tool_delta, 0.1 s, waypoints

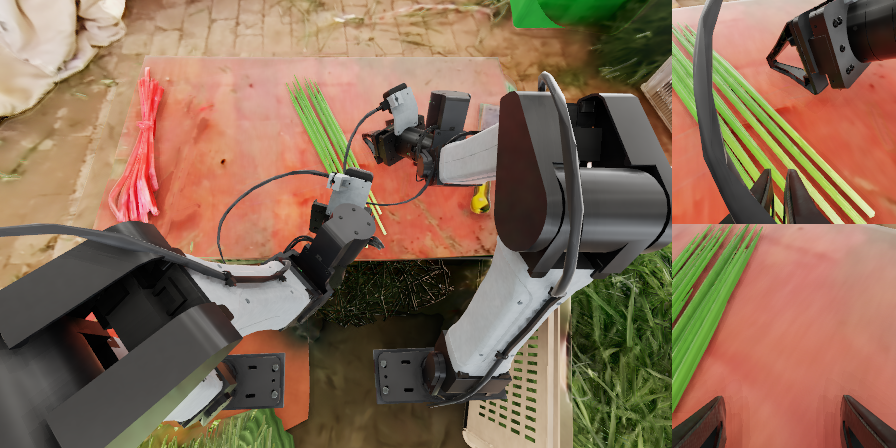R 100 531 422, -50 52 69, 82 3 57, 62. L 36 495 250, 25 42 87, 96 1 -28, 9. Camera 554, 2 93 36, 100 -2 0

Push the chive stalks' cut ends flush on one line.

R543516471500508494512 L490530485490501503491
